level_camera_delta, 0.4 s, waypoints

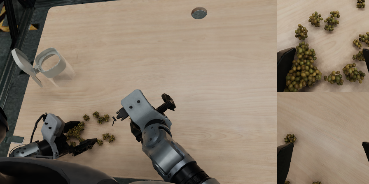R -118 631 266, -22 62 75, 87 -22 44, 82. L -315 699 237, 67 54 52, 70 -21 -68, 82. Camera 718, -21 88 43, 97 23 0

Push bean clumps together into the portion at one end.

R467512464499501501500 L500500500500500500501
